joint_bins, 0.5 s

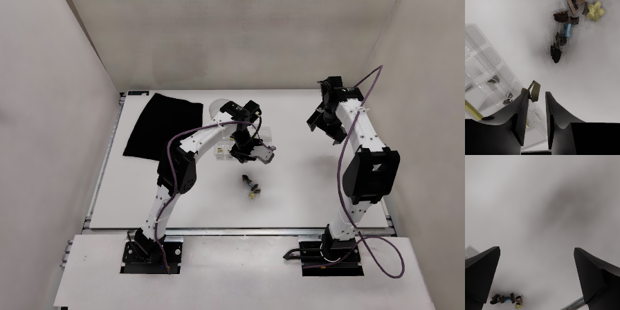R joints 2 106 100 -68 17 44, 388 -316 166, 29 -29 -91, -70 -71 1, 86. L joints -40 131 124 -78 23 80, 324 -22 102, -18 -35 -92, -85 53 -3, 21. Camera -183 23 954, 52 1 -85, 0 -100 -1

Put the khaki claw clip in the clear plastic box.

128 128 128 128 128 128 254 133 127 117 173 115 69 41
